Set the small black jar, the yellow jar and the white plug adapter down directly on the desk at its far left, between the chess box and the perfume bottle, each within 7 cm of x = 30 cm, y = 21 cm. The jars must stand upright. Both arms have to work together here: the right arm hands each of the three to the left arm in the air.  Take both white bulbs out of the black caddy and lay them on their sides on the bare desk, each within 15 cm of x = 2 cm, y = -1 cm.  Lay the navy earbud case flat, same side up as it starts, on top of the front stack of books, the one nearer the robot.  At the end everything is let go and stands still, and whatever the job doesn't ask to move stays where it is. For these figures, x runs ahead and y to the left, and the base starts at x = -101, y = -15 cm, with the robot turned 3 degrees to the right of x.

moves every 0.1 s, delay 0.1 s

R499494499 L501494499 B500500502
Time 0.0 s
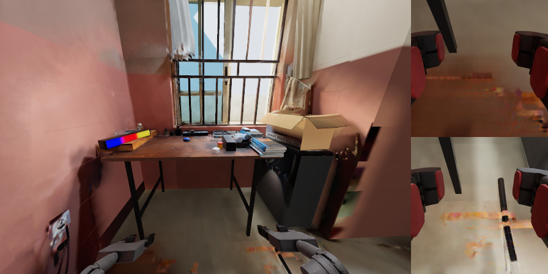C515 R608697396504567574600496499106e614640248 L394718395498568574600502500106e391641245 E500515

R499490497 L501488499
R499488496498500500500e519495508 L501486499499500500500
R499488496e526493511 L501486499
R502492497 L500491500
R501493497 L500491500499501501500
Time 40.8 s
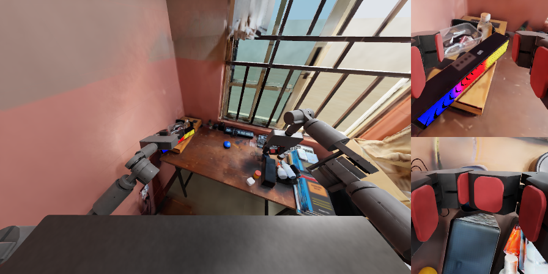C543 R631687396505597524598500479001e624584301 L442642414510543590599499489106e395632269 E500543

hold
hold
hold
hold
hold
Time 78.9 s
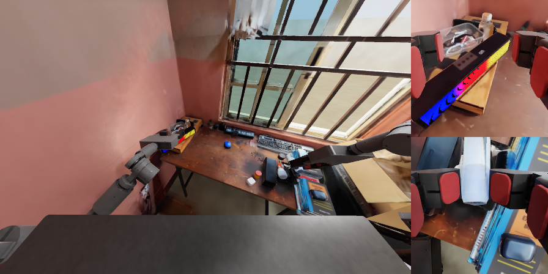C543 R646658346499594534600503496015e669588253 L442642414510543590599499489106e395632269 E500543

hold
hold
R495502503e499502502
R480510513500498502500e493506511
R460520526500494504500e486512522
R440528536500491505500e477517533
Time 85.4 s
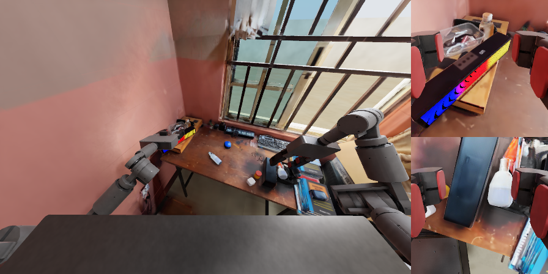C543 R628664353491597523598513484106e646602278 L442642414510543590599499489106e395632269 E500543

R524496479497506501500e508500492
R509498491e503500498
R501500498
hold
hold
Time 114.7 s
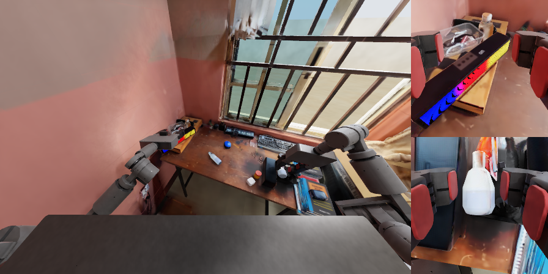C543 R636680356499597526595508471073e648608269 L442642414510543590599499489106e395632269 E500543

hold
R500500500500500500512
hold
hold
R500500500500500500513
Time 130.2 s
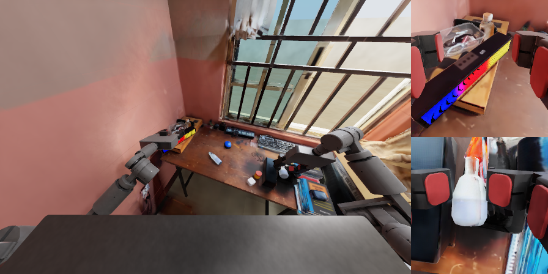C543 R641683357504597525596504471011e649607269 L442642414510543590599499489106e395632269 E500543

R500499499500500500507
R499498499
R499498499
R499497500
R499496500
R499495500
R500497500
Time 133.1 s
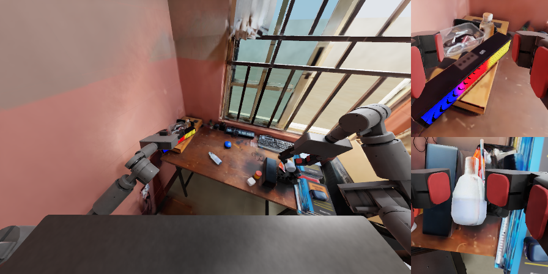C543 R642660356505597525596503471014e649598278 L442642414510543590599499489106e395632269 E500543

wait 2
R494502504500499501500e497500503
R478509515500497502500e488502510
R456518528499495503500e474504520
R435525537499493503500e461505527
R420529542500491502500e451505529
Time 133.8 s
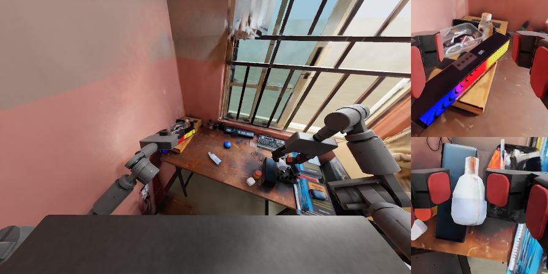C543 R629666364500597523597506475014e641599284 L442642414510543590599499489106e395632269 E500543

R409529543501489501500e443503528
R401528540502488500500e435500526
R403524534503487498500e433497521
R406519527503487496500e433493516
R416512522504488496500e439491510
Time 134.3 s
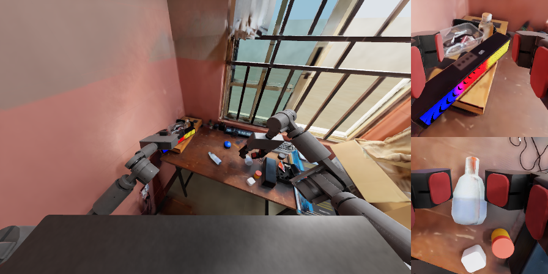C543 R581681384496597525600505496014e611599297 L442642414510543590599499489106e395632269 E500543

R428507517505488496500e448491504
R445503511505491497500e462493501
R468500506503495498500e477495500
R488500502e490497500
R498499501
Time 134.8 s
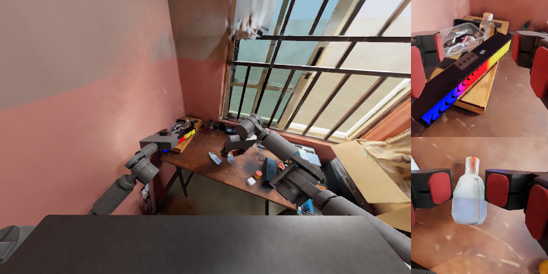C543 R552684391497595531599499512014e590596299 L442642414510543590599499489106e395632269 E500543

hold
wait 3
R500506500
R500512500
R500508500
R500509500
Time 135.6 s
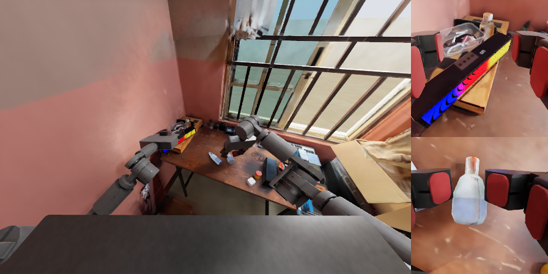C543 R553687391497595531599499512014e590596299 L442642414510543590599499489106e395632269 E500543

R500513500
R500508500e505499501
R500506500e506497502
R500508499
R500503500
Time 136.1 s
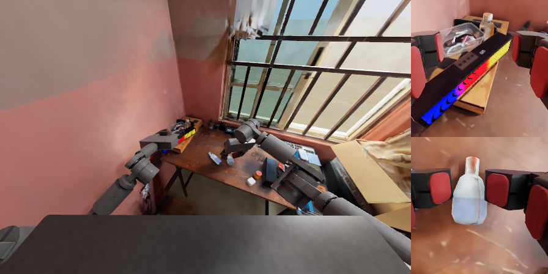C543 R553691392497595531599499512014e591597299 L442642414510543590599499489106e395632269 E500543

R500498500
R500493497500500500540
R500489496500500500540
R500488496500500500540
R501488496500500500540
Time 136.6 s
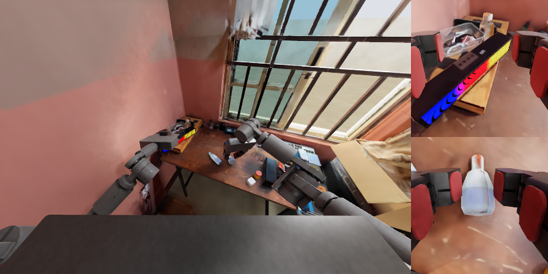C543 R552689390497595531599499513053e592597299 L442642414510543590599499489106e395632269 E500543

R501487496500500500540
R501488496500500500528e506494503
R500488498500500500513e505493504
R500488500
R500488500
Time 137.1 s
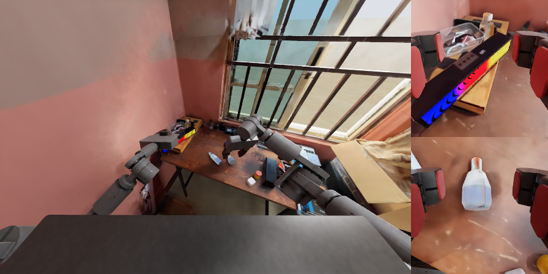C543 R553682389497595531599499512106e594595300 L442642414510543590599499489106e395632269 E500543

R500488500
R500488500
R500488500
R500493500
hold
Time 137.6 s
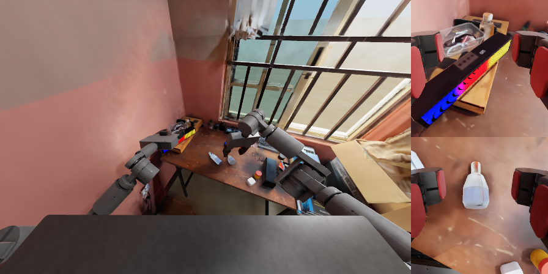C543 R554676389498595531599498512106e594593301 L442642414510543590599499489106e395632269 E500543

hold
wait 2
R501501498499501500500e500500500
R503502493498504501500e501502499
R505503487497509503500e504505498
R508504481496514504500e505508497
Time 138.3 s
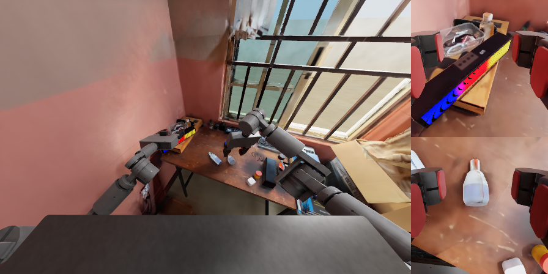C543 R554676387498595530600500508106e595593301 L442642414510543590599499489106e395632269 E500543

R511506476494517505500e505509496
R513506472493520505500e506510495
R516506469493523505500e507511495
R518505466492525505500e508513493
R521505465491526504500e507512493
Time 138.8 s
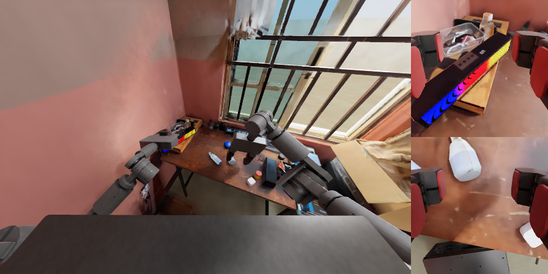C543 R560679372497598519595509471106e598598299 L442642414510543590599499489106e395632269 E500543

R522504465492527504500e508513493
R523503466492527503500e509513492
R523503466492526502500e508512492
R522502468493525501500e507512492
R521502470494523501500e507511492
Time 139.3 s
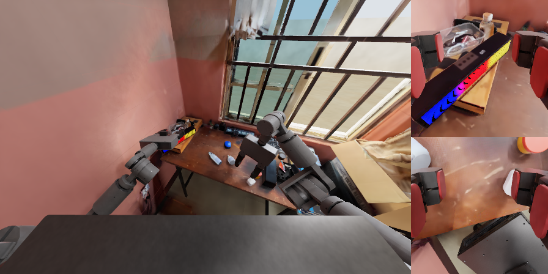C543 R571681354497600506569507428106e602605295 L442642414510543590599499489106e395632269 E500543

R518501474495520501500e506510493
R515500479496517500500e504507495
R512500485497512500500e503504497
R507500492498507500500e502502498
R503500497e500500500
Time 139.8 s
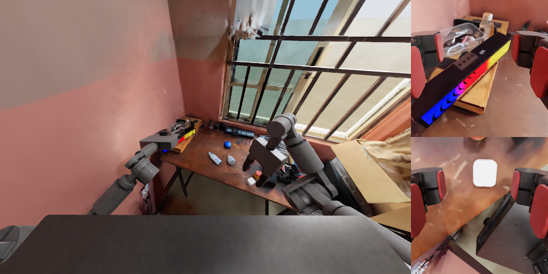C543 R579681343497600499544501410106e604609292 L442642414510543590599499489106e395632269 E500543

hold
hold
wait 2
R500503498501499498500
R500506497502499496500
R500509496502500496500
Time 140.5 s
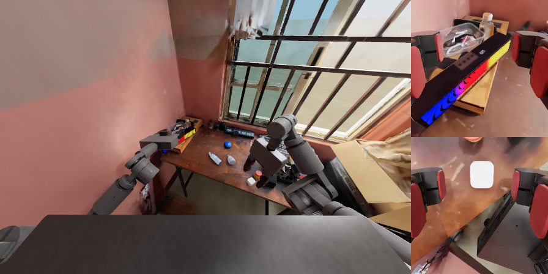C543 R579682342498600500543501410106e604610291 L442642414510543590599499489106e395632269 E500543

R501511497501500496500
R501513498
R500513499
R500508500e507502497
R500507500e508501498
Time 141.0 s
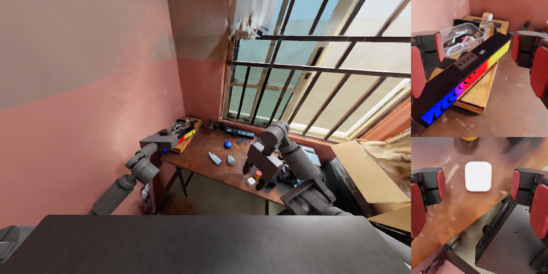C543 R580688341503600501543500410106e603613288 L442642414510543590599499489106e395632269 E500543

R500509500
R500508500
R501508500
R501509500
R500508500
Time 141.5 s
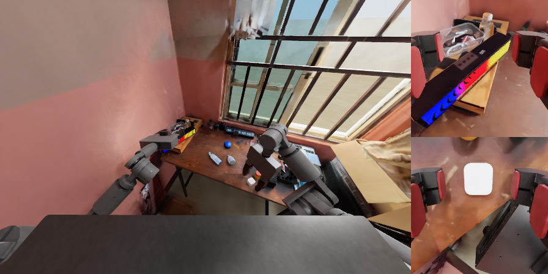C543 R580692341503600501542500409106e605614287 L442642414510543590599499489106e395632269 E500543

R500504500
R500504500
R500506501
R500505500
R500503500501500500486
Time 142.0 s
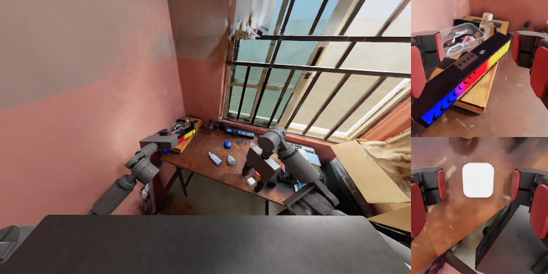C543 R580695341503600501542500409106e605615286 L442642414510543590599499489106e395632269 E500543

R500502500501500500486
R500502500500500500486
R500502501
R500501501500500500492
R500502500500500500481
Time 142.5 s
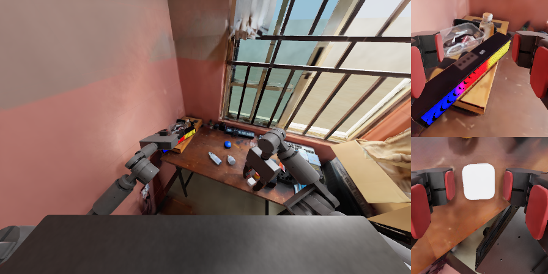C543 R580696341503600502542500409065e605616285 L442642414510543590599499489106e395632269 E500543

R500502500500500500492
R500501500
R500502500500500500496
R500503500500500500490
R501504500500500500496
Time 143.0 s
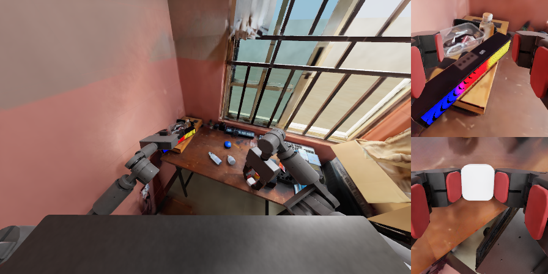C543 R580697341503600502542500409032e606616285 L442642414510543590599499489106e395632269 E500543

R501504501500500500507
R500502500
R500502500500500500496
R500503500
R500503500500500500505
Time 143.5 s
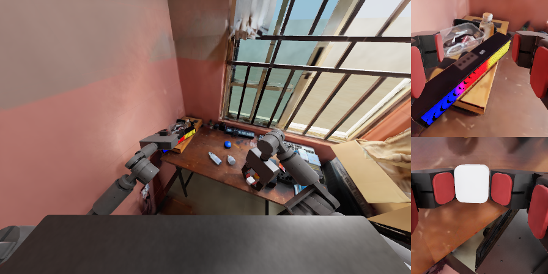C543 R580699341503600502542500409018e606617284 L442642414510543590599499489106e395632269 E500543

R500504500500500500494
R500504500
R500504500
R500502500
hold
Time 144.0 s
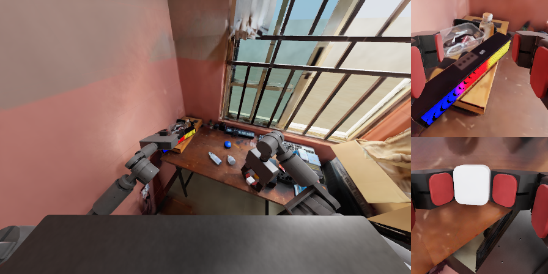C543 R580700341503600502542500409007e606617284 L442642414510543590599499489106e395632269 E500543

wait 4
R501495500
R500490500
R500488500
R500488501
R500488500
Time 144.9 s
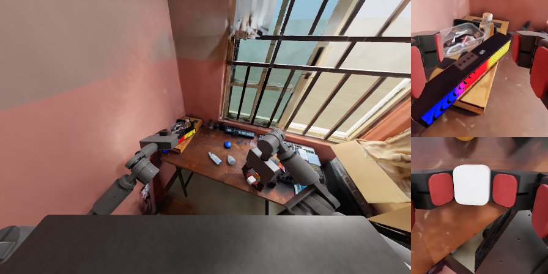C543 R581697341504600501543500410006e606616284 L442642414510543590599499489106e395632269 E500543

R500488500
R499488500
R499487500
R500492500
hold
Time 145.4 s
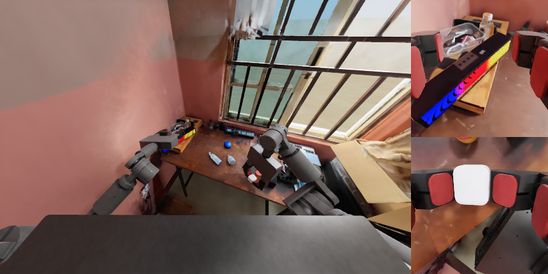C543 R581691341504600502543500410006e605614287 L442642414510543590599499489106e395632269 E500543

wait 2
R499500501500499500497e499500500
R496498504501495500497e499499501
R493495508503491501497e499498502
R490493513504486501497e499497502
R487492516504483501497e498496504
